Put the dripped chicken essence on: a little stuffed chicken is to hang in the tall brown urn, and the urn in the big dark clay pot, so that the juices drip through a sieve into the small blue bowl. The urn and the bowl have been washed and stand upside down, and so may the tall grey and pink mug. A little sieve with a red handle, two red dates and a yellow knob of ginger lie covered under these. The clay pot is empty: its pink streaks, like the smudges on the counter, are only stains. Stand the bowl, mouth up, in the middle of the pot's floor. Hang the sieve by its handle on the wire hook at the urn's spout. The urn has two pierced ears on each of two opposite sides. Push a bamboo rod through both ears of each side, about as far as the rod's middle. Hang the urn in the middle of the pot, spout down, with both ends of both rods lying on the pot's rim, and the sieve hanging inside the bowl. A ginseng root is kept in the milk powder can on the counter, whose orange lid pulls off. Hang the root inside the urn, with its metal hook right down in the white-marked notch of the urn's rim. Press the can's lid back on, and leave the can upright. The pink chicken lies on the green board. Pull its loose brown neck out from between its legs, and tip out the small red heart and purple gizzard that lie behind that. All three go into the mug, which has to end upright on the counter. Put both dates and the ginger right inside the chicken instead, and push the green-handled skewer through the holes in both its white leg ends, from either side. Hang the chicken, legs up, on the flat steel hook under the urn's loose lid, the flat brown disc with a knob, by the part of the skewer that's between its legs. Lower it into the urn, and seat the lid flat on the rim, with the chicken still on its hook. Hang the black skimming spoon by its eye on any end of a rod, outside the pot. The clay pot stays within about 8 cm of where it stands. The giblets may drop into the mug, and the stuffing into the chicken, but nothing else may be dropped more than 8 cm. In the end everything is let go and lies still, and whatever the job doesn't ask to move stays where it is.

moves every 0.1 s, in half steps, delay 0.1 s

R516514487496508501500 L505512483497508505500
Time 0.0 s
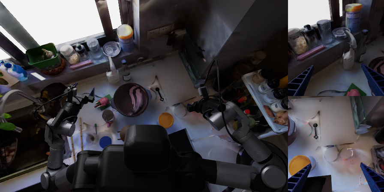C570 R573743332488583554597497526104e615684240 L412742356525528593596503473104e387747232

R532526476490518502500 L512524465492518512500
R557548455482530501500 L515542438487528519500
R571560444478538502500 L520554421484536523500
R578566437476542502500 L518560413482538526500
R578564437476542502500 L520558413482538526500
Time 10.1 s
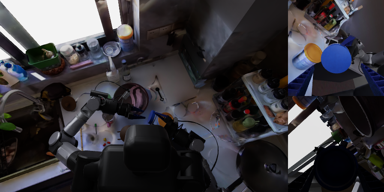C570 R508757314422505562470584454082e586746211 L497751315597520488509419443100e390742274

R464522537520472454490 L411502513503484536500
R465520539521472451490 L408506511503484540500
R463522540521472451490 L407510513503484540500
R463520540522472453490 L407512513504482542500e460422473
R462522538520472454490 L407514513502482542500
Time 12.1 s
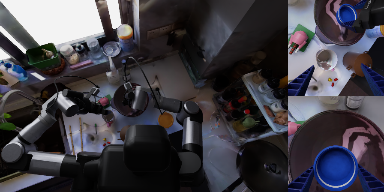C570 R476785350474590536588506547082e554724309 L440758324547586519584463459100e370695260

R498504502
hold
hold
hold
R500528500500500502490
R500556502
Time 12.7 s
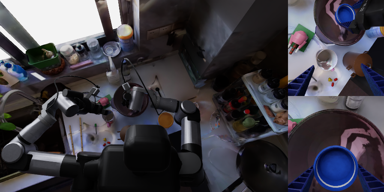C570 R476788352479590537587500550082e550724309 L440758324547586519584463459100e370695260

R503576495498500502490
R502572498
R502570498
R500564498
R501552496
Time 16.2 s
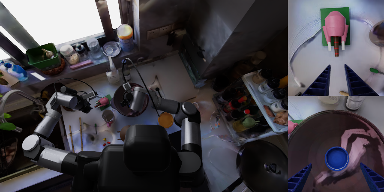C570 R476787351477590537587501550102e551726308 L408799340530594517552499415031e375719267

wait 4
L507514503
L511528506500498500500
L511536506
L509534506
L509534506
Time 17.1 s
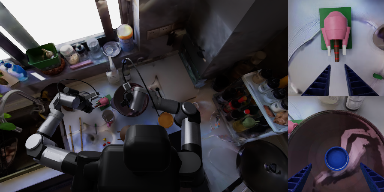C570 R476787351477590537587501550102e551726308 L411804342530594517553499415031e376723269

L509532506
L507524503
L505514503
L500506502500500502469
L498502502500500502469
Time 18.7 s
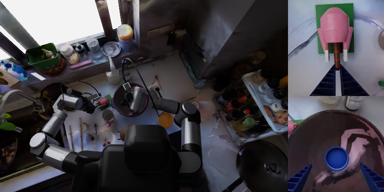C570 R476787351477590537587501550102e551726308 L411810342529594517553499415011e378726269

L466488480
L473464485
L482440489
L494426491491486498490
L502428487479472494490
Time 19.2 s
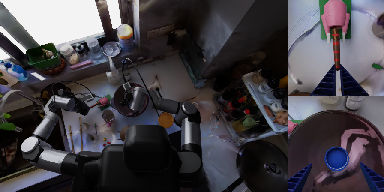C570 R476787351477590537587501550102e551726308 L404801337529594516555497417011e374719265

L514432489472466493490
L522440488470460491490
L531446482468456490490
L533450482466456490490
L537452483466458490490
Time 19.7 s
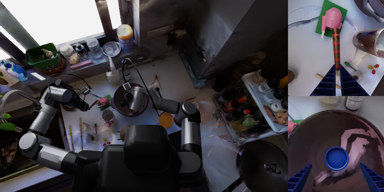C570 R476787351477590537587501550102e551726308 L410785332534594501579472446011e374713270

L539456482466456490490
L541456480466456490490
L543458478466456490490
L545460477466456490490
L547462477466458490490
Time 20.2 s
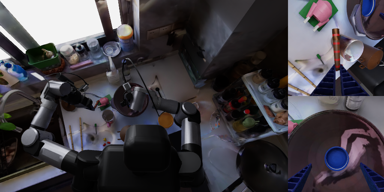C570 R476787351477590537587501550102e551726308 L420774327545588487588454494011e376712275

L547464477466458490490
L549466477466456490490
L548470475466456490490
L550472474466458490490e489480484
L548486475464458491490e488484480
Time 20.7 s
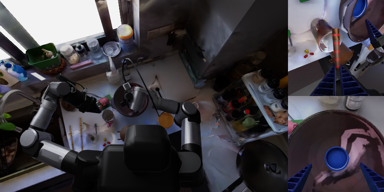C570 R476787351477590537587501550102e551726308 L434765320560578482575452545011e375711274

L546500475464456491490
L535510479472466493490
L521510484481478495490
L511506492491490498490
L503504495
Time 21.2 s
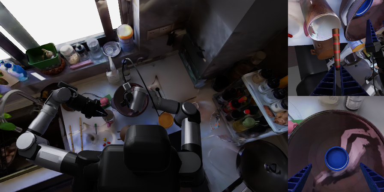C570 R476787351477590537587501550102e551726308 L443765316570569484554462575011e373709269

hold
hold
hold
L496522501497502494490
L496542501494506489490
L496554501492504491490
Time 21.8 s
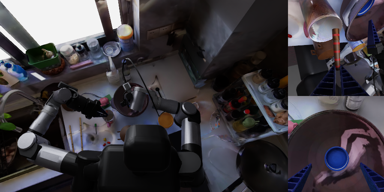C570 R476787351477590537587501550102e551726308 L443768316572567482554462575011e374712269

L496554503497502494490
L498542500
L500532498
L500520500
L500514500
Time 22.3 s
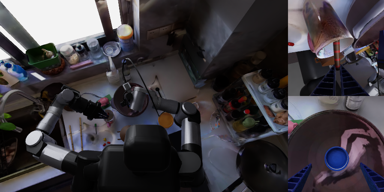C570 R476787351477590537587501550102e551726308 L442779316574564479554462575011e376720272

L500506502500500500520
L500502502500500500520
L500500502500500500516
hold
hold
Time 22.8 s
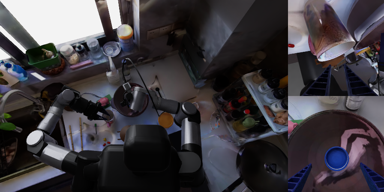C570 R476787351477590537587501550102e552726308 L442780316574564479554462575029e377720272

hold
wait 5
R521494494500502498500 L504478497499496504500
R541488488 L507456497499494506500
R572480481496506499500 L531440490499484516500
R591476475494508499500 L552440482495474527500
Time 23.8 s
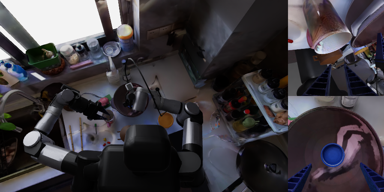C570 R483785350479590537588501548102e556726307 L444775316572567482552466579030e375716271

R599472475495508497500 L573462468496472535500
R556482483 L554486474498484523500
R556482483498504500500 L555494469498486521500
R540488484e541478492 L542500484498482521500
R563484486498506498500e557470487 L570500471499478527500
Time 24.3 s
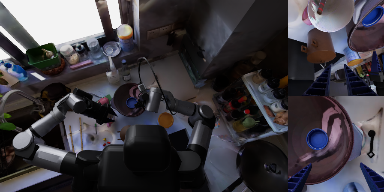C570 R501780345482592535590501543102e572724304 L457769311556583493538481590030e374704271

R579476477496504499500 L587514465493464540500
R601470475495508497500 L610522455492460546500e596558643
R599472473495506497500 L620532455494454554500e653566677
R599472473495506497500 L620548457497448560500e707564685
R601472473496508499500 L619562460498444564500e752548671
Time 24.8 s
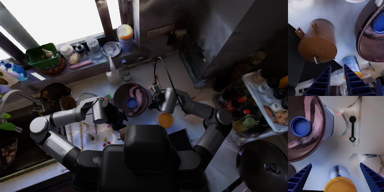C570 R524774339486594531592501538102e590716296 L474774304531595497517498599030e387710289

R599470473498508498500e572448438 L596560468500452557500e731526628
R599472475497508496500e567442433 L571556479503462548500e694506582
R599472475495508497500 L535532489505484526500e604488535
R599472473496508499500 L504510501503496507500
R599470475496508499500 L496500503
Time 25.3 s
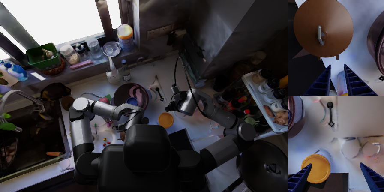C570 R550766332491596528595500531102e607703279 L490784298500600501489499599030e424715311

R601472475495508497500
R578478483497508496500 Le499480504
R557486487498506498500 Le499476504
R525494493
R510498500
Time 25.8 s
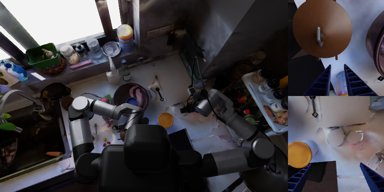C570 R569761327494597525596500527102e613689264 L490784299500600501489499599030e423712311

hold
hold
hold
hold
hold
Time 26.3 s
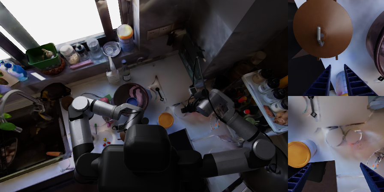C570 R570761327494597525597500526102e613688263 L490784299500600501489499599030e423712311

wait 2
L500516498
L500534498
L499544496
L500544498
L500540498
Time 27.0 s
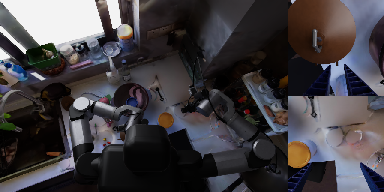C570 R570761327494597525597500526102e613688263 L490790299500600501489499599030e423715311

L500538498
L500528498
L500518498
L502508500498502500471
L500502500498502500471
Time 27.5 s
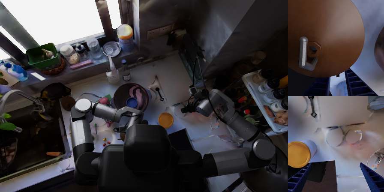C570 R570761327494597525597500526102e613688263 L489797298500600501489499599023e423719310

L500500500500500500484
L502500500500500500495
L502500500500500500495
L500500500500500500495
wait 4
R489492504494504509493 L500484500
R478484510489508518493 L500470500
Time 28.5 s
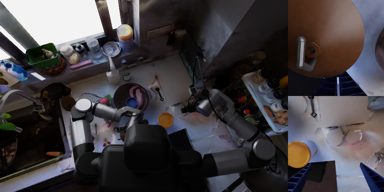C570 R569761327492597524597501526101e613689264 L489797298500600500489500599006e423719310

R464470523482512532480 L503446504
R452460527475516541484 L501430504
R449454534474518546476 L504424509499496486495
R451454532472518546483 L504426511495492474495
R451456532472518546475 L506432519492488459495
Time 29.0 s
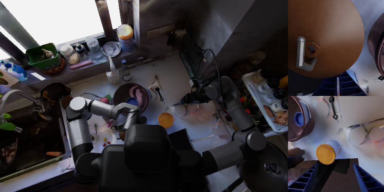C570 R557752332462592507592537511071e610697274 L490782299506600498487502599006e418712309

R451458532472518546483 L509436525492486445495
R449462530472518544479 L506442531493482442495
R446464526472518544487 L507444535495480442495e390524411
R441476521472516546488 L507444539499480441495e405526404
R438486518470516546494 L506446544501480441495
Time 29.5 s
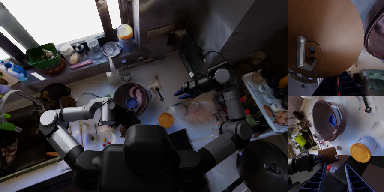C570 R543742339427568495568571484038e603706285 L492766306553585497479516596006e390713293

R451498511476514535500e488530510 L507446548505480442495
R467502506484510523500e496518501 L506446552510478443495
R486508503492504510500 L504446552514478444495
R496506501 L504448554514478444495
L505446558518478446495
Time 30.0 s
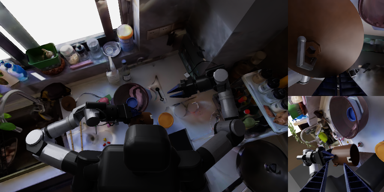C570 R533741341413548493548582467034e600713287 L495751318588545515474519595006e378722271

L503444560523478447495
L504440562527478448495
L502440565529478448495
Re506488497 L502438565532480451495
Re506486497 L502438565534482453495
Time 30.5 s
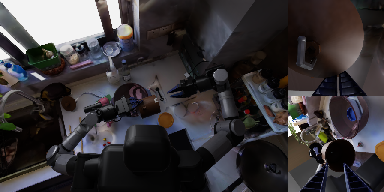C570 R533741341413548492548582467034e600713287 L497735333593494536465509593006e392751256

L502450553528486464495
L501466538518492474495
L500482520510496488495
L500494508
hold
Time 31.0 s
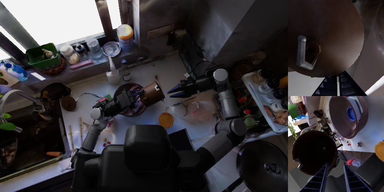C570 R533741341413548492548581467034e600711287 L498726342585466540458501591006e414766255

hold
hold
hold
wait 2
R480512500502500500500
R459526499504500499500
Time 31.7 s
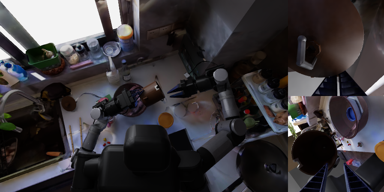C570 R533741342413549493548582468034e600712287 L498726342585466540458500591006e415766255

R450534493
R448532491
R456526492
R462522493
R475516495
